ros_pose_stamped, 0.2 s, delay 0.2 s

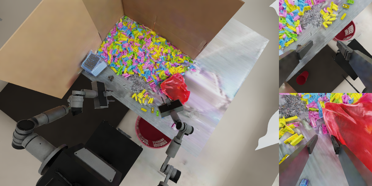R 624 -112 59, 44 51 -74, 81 -58 8, 34. L 405 189 179, 29 -29 -91, -71 -71 0, 60. Camera 391 -46 1232, 13 9 -99, 57 -82 0
right_pose: {position: {x: 0.6239, y: -0.1125, z: 0.0585}, orientation: {x: -0.824, y: -0.438, z: -0.335, w: 0.128}}
right_gripper: {position: 0.0339}
left_pose: {position: {x: 0.4052, y: 0.1890, z: 0.1795}, orientation: {x: 0.903, y: -0.375, z: 0.193, w: 0.081}}
left_gripper: {position: 0.0600}

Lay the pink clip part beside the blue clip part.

right_pose: {position: {x: 0.6291, y: -0.0991, z: 0.0366}, orientation: {x: -0.866, y: -0.353, z: -0.332, w: 0.124}}
right_gripper: {position: 0.0342}
left_pose: {position: {x: 0.4052, y: 0.1889, z: 0.1795}, orientation: {x: 0.903, y: -0.374, z: 0.193, w: 0.081}}
left_gripper: {position: 0.0604}
